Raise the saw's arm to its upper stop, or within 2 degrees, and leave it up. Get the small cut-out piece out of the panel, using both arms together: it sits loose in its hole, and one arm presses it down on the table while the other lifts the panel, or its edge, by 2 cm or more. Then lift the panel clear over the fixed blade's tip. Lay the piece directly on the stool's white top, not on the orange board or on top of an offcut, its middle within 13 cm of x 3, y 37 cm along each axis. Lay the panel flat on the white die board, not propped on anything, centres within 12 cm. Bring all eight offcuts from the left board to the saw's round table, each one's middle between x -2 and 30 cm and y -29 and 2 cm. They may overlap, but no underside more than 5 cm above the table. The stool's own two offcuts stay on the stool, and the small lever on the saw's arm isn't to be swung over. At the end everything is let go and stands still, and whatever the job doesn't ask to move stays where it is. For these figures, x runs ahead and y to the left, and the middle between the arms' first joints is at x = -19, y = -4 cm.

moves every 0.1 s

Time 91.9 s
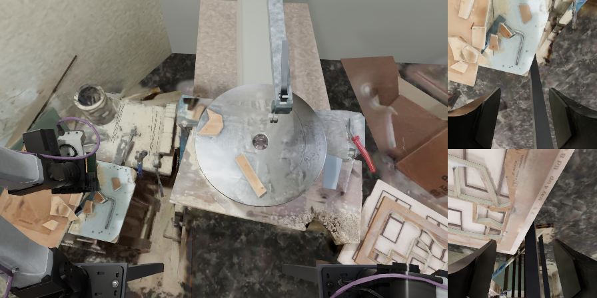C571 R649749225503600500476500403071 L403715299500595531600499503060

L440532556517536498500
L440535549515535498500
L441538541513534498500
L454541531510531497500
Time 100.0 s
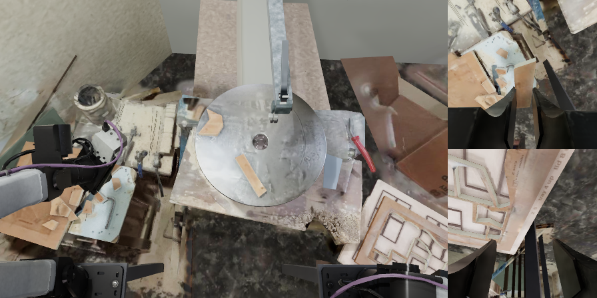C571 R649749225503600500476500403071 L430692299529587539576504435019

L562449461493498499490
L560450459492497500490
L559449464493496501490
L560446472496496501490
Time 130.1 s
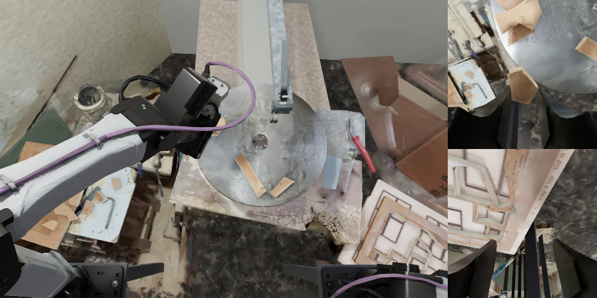C571 R649749225503600500476500403071 L488665311525590536584498446032

L532538499500496502490
L511538500501496501490
L505532503503497500490
L505520504504498499490
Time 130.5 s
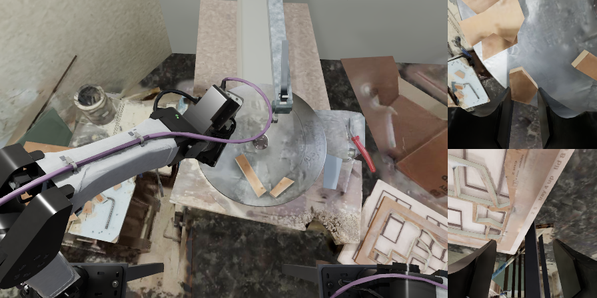C571 R649749225503600500476500403071 L491678310521592534586499449032

L505512504504499498490
L505507504504499498490
L504507502503500499490
L503508501
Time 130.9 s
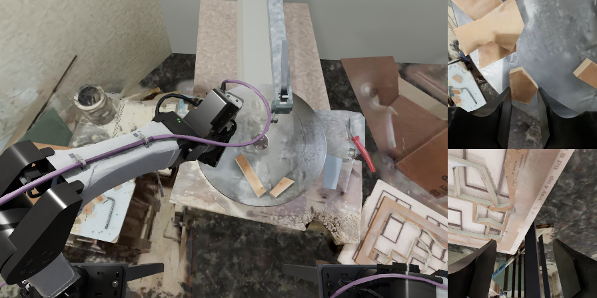C571 R649749225503600500476500403071 L493681311523590536586498450032

L501509500
L501506499
L500506498
L499506497
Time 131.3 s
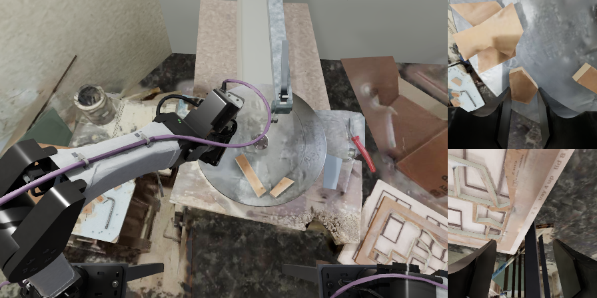C571 R649749225503600500476500403071 L493681312524590537586498450032

L498506496
L498506496
L498506496
L498506496
L498506496
L498506496
L498506495
L498506495
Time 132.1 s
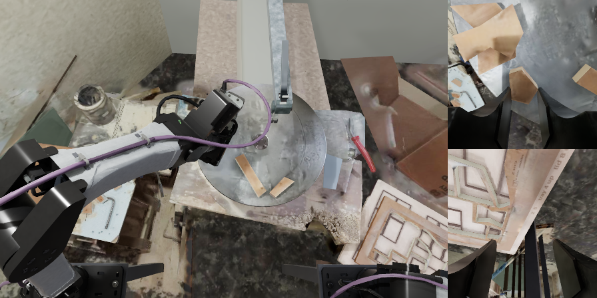C571 R649749225503600500476500403071 L493681312524589538586498450032

L499506497500500502518
L499506498500500502518
L499488498500500502515
L499470498
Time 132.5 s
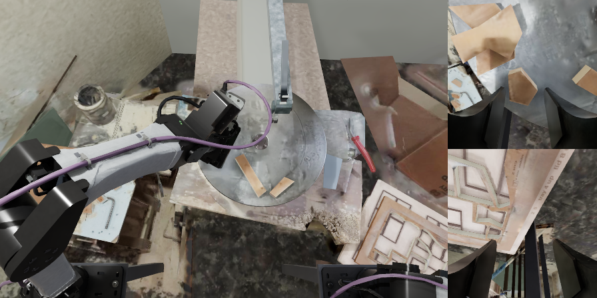C571 R649749225503600500476500403071 L493681312523590538586499450049

L490445497
L485421498
L459429496
L435448493503501498500
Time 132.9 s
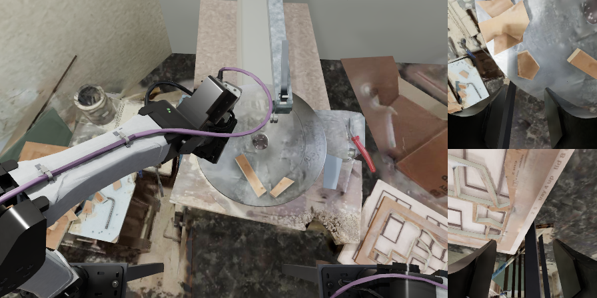C571 R649749225503600500476500403071 L488667312522589539587500451049

L414485488501500500519
L412513483498501501519
L423528482498501500512
L435528491502501496500
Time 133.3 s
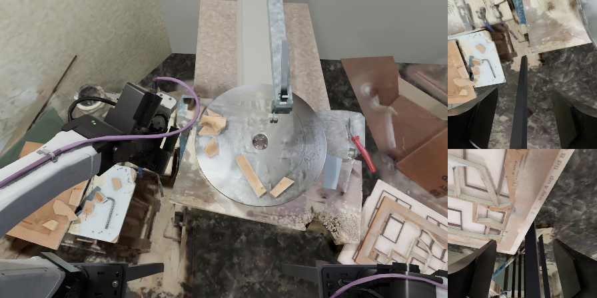C571 R649749225503600500476500403071 L456674305513593534592502460068

L443528499506500494500
L447530504509500494500
L449533507510501494500
L449536510511501495500
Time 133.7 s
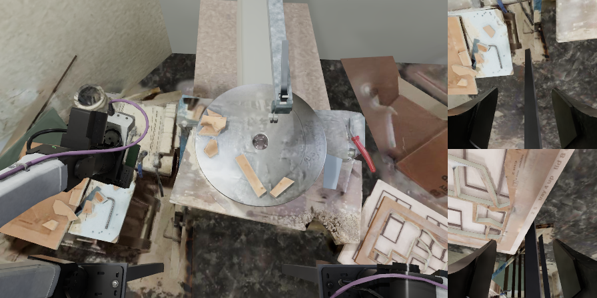C571 R649749225503600500476500403071 L433689300510594534595500470068

L448539513511501496500
L446543512510502497500
L445543514511502497500
L443542516512503498500
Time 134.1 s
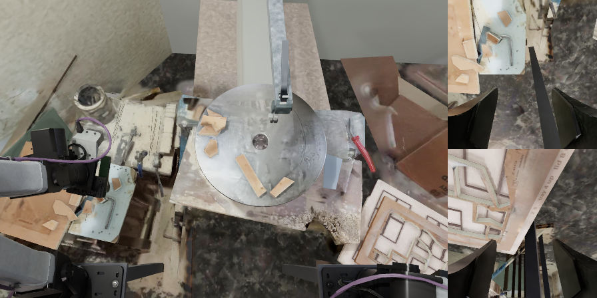C571 R649749225503600500476500403071 L413707296509594533598497481068

L441542517513503499500
L439542518513503500500
L435542523514503501500
L432542526515503503500
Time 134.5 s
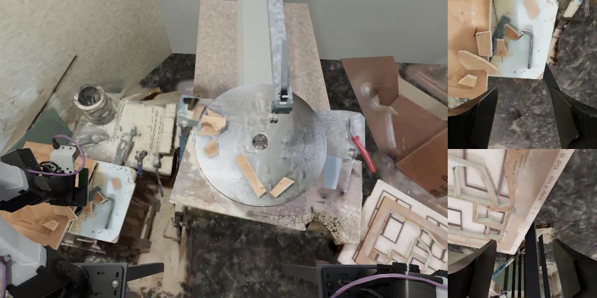C571 R649749225503600500476500403071 L394726293508594534599495490068

L441542523513504503500
L453543519511504503500
L469544516509506501500
L478544515508507501500
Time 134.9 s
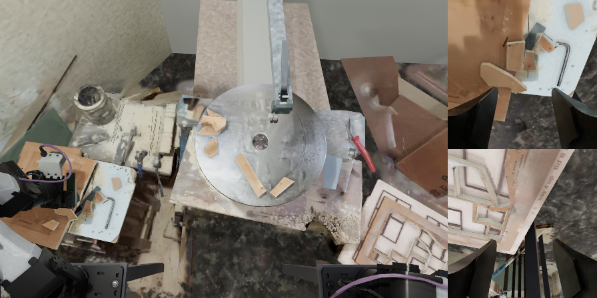C571 R649749225503600500476500403071 L379743295505592539600498493068

L485540514507507500500
L489536514507506500500
L493520514507505500500
L496507513506505500500
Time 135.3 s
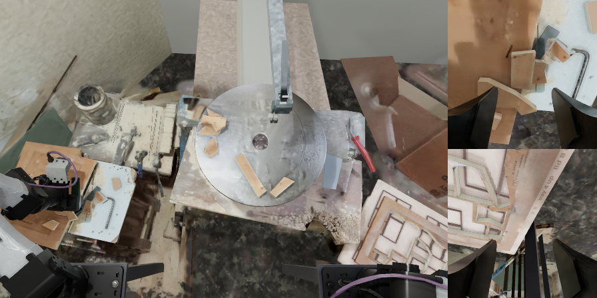C571 R649749225503600500476500403071 L377755295505592539600498491068

L497497512506505500500
L496495513506504500500
L497496512506504499500
L498496511505504499500
